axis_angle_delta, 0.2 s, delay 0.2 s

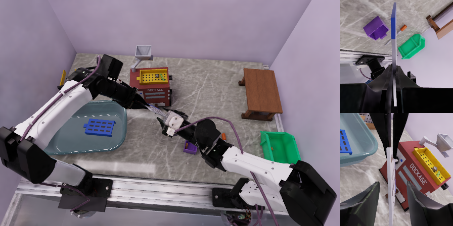R 242 13 227, 50 87 1, 75 -44 50, 39. L 279 82 225, 24 -54 -81, 74 -44 51, 4. Camera -104 -37 849, 49 3 -87, 7 -100 1

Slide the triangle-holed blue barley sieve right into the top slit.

right position: -1.9 -2.9 1.7; rotation: -0.27 0.89 0.37 3.1; gripper: 4.0
left gripper: 0.0
